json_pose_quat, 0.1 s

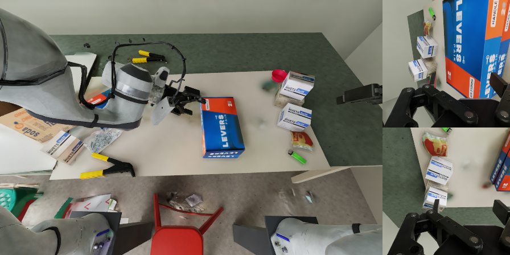R 346 -434 374, 45 -1 -89, -1 100 -1, 88. L 451 -20 195, 4 -83 -55, 0 55 -83, 88. Camera 71 0 702, 50 1 -87, 2 -100 -1
{"right": {"position": [0.346, -0.434, 0.374], "rotation": [0.231, -0.006, 0.973, -0.005], "gripper": 0.088}, "left": {"position": [0.451, -0.020, 0.195], "rotation": [0.018, -0.008, 0.880, -0.474], "gripper": 0.088}}

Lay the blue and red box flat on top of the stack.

{"left": {"position": [0.444, -0.009, 0.190], "rotation": [0.000, -0.009, 0.887, -0.462]}}
